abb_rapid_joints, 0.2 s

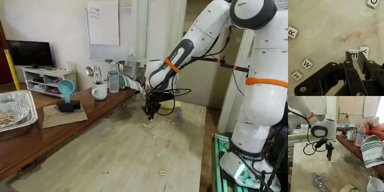R joints -11 6 -1 -141 1 148 20, 464 -101 58, -1 1 -100, 55 83 0, 17. Camera 223 631 521, 34 -86 -39, -92 -39 5
MoveAbsJ [-11.5,6.3,-1.1,-141.5,0.8,147.8,19.7], vmax, fine, tool0;
g_MoveTo 17.4;

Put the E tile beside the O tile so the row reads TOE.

MoveAbsJ [-8.8,2.8,-1.0,-146.1,-0.3,149.3,33.1], vmax, fine, tool0;
g_MoveTo 0.2;
